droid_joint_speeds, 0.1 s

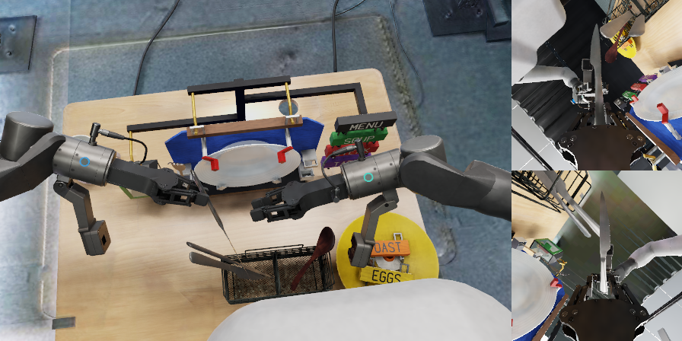R joints 34 59 -58 -116 -90 -36 -29, 274 14 273, -8 96 -25, -66 14 74, 28. L joints -79 65 99 -97 97 -36 67, 301 99 294, -31 -90 -31, 66 3 -75, 16. Camera 96 43 912, 36 -5 -93, -13 -99 0

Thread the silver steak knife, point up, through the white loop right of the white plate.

[0.03, -0.05, -0.02, 0.00, -0.04, -0.02, 0.04, 0.61, 0.00, 0.00, 0.00, 0.00, 0.00, 0.00, 0.00, 1.00]
